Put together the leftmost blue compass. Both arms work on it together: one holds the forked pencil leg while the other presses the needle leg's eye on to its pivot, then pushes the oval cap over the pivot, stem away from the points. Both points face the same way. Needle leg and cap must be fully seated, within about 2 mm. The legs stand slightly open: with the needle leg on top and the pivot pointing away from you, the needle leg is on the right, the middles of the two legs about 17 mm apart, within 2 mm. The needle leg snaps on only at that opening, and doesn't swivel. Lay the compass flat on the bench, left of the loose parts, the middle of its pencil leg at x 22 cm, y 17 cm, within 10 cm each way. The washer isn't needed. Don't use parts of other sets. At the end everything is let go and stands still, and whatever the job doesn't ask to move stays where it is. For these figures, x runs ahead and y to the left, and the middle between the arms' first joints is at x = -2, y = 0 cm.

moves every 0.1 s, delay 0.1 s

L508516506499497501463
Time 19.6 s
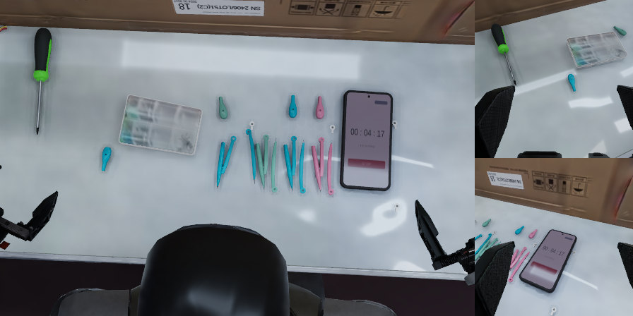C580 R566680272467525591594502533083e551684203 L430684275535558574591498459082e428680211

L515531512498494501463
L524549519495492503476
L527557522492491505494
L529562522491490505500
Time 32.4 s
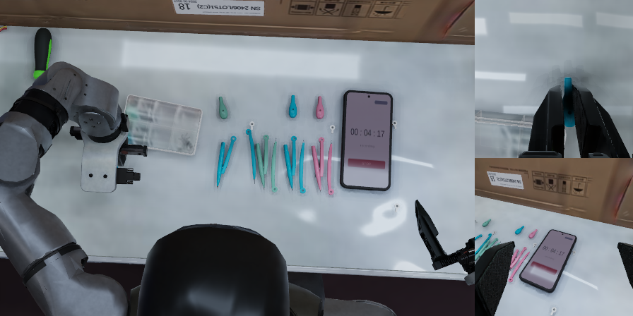C580 R566680272467525591594502533083e551684203 L451721285499595470400497496007e434651272

L560493485498447498494
L560494487499447499494
L559495488499447499494
L558496490501447500494e510513509
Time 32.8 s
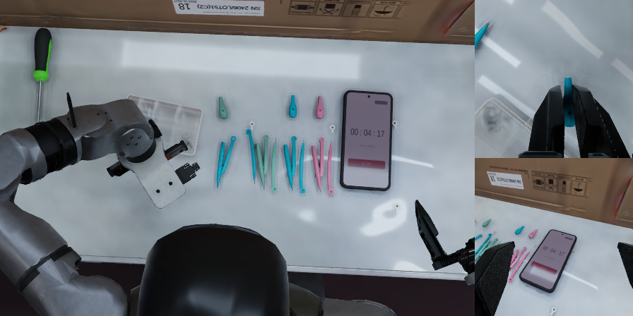C580 R566680272467525591594502533083e551684203 L470719278518595474421498438007e432649270

L555497491501449500494e519525514
L551498492501451501494
L542497496502457501494
L534498496501464501494
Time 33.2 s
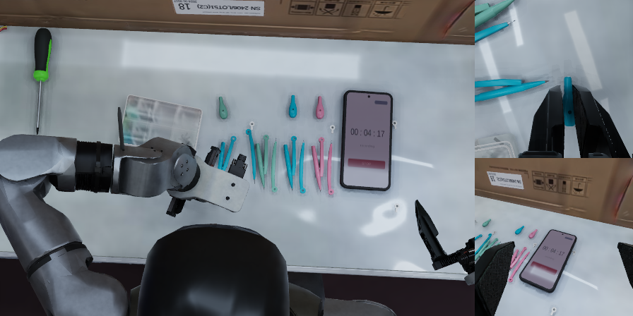C580 R566680272467525591594502533083e551684203 L490721272530595488470497405007e438658274

L522499500502472501494
L517499503502479500494
L508498506502488500494
L505496505501495499494e503500501
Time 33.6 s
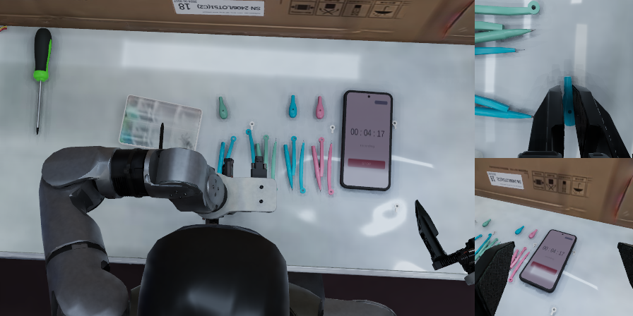C580 R566680272467525591594502533083e551684203 L498723270529596498501498400007e448672273

L503495504e499494503
L504496501
L503497500
L503496502
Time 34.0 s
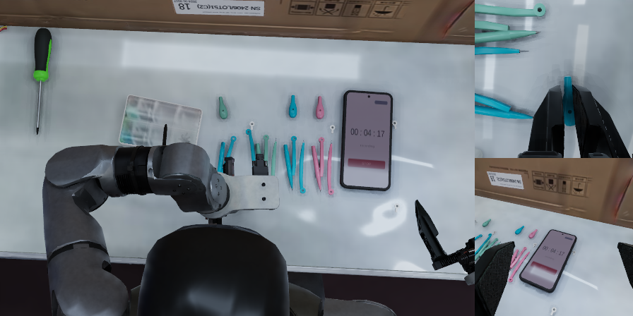C580 R566680272467525591594502533083e551684203 L499723270529596499504498400007e448672274

L503496502
L502497502
L502498501
hold
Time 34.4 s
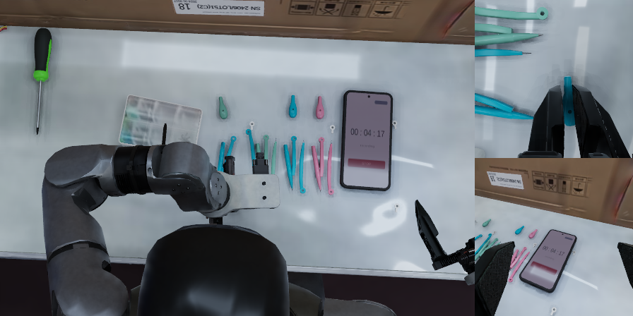C580 R566680272467525591594502533083e551684203 L499722271530595500504498400007e448672274

hold
hold
hold
R496502501500495500463 L500503500
R493504502500489500463 L500506500
